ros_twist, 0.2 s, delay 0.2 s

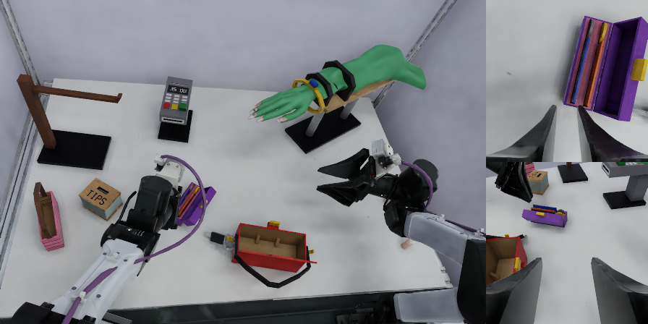R 300 -167 205, 31 95 3, 95 -31 -1, 50. L 295 190 79, 76 -29 -58, -32 -95 6, 22. Camera -118 200 859, 56 -21 -80, -11 -98 18

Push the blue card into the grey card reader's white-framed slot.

right_twist: {linear: {x: 0.000, y: 0.000, z: 0.000}, angular: {x: 0.00, y: 0.00, z: 0.00}}
right_gripper: {position: 0.050}
left_twist: {linear: {x: -0.007, y: -0.003, z: -0.027}, angular: {x: 0.01, y: -0.06, z: -0.11}}
left_gripper: {position: 0.008}
